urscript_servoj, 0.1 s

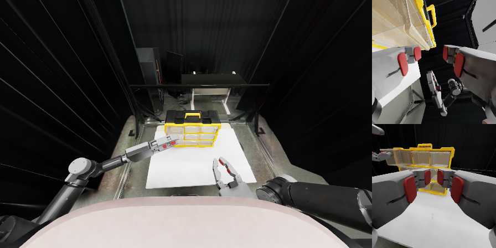R joints -71 101 69 74 13 -138 5, 335 -197 222, 96 25 -7, 26 -97 0, 24. L joints -77 -85 102 -111 -84 51 4, 425 53 312, 44 -90 -4, -24 -15 96, 60. Torso joints 188. Base. Camera 78 -1 843, 66 -1 -75, -1 -100 0
servoj([-1.2355, 1.7660, 1.2117, 1.2975, 0.2213, -2.4146, 0.0928]) # right
rq_move(198) # right
servoj([-1.3387, -1.4903, 1.7864, -1.9341, -1.4611, 0.8953, 0.0705]) # left
rq_move(110) # left
set_torso([0.188])
set_base([0.000, 0.000, 0.0000])

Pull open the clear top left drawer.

servoj([-1.3334, -1.4900, 1.7864, -1.9391, -1.4605, 0.8951, 0.0705]) # left
rq_move(111) # left
set_base([0.000, 0.000, 0.0004])
